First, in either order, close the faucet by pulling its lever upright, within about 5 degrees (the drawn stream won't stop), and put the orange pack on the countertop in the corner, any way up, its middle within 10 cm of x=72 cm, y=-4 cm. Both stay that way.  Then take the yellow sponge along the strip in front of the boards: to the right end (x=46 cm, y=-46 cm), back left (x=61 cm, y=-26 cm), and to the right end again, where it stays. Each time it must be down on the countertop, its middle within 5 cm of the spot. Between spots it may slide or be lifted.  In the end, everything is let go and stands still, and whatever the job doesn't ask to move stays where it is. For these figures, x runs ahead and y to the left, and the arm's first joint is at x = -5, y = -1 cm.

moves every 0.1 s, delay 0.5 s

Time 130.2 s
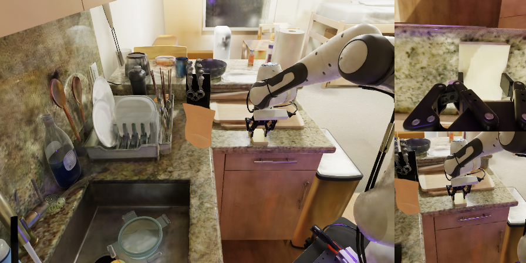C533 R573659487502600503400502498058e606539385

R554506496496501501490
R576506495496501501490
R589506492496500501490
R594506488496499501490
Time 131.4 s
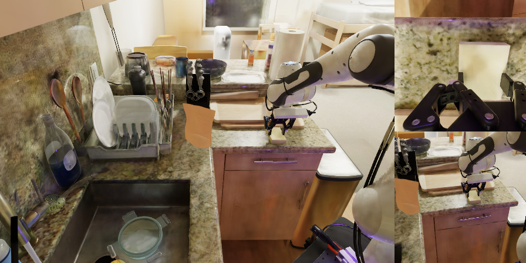C533 R598659491502600503400502501058e614539384

R511505483497498503490
R505505484497498503490
R504505484497499503490
R504504484497499503490
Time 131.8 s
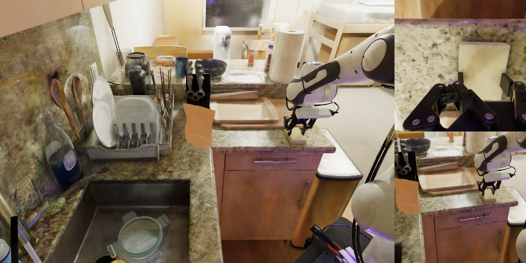C533 R620659490502600502400502501058e621538383

R504504484497499503490
R504504484497499503490
R504504484497499503490
R502502492497499503530
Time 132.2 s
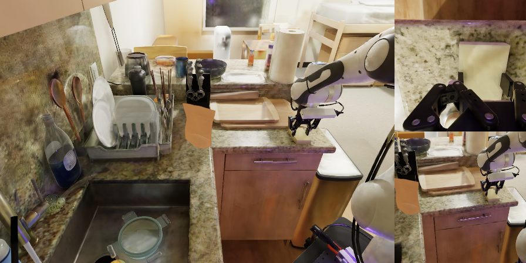C533 R623659490502600502400502500058e622538382

R500499500497499503530
R500492500497499503530
R499484500497499503522
R498463498497498503513
R497445496497498503505
R497430493497498503500
R496421490497498503500
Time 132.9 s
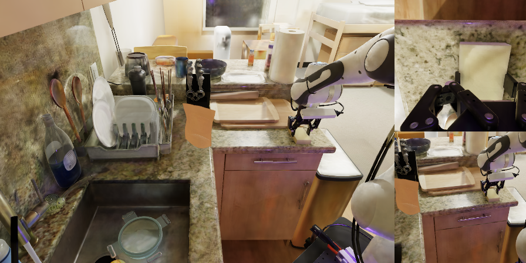C533 R623659490502600502400502500066e622538382

R495432488497498503500
R494447486497498503500
R494469486497498504500
R494485487497498504500
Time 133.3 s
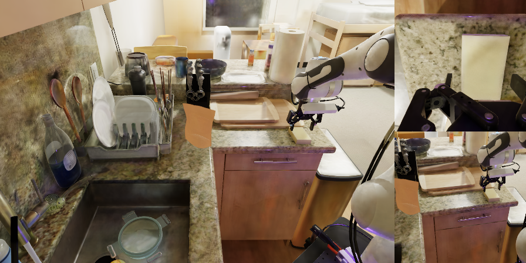C533 R624653492503600502400503501089e622537381

R495493488496497504500
R495495488496497504500
R495495488496498504500
R495494489497498504500
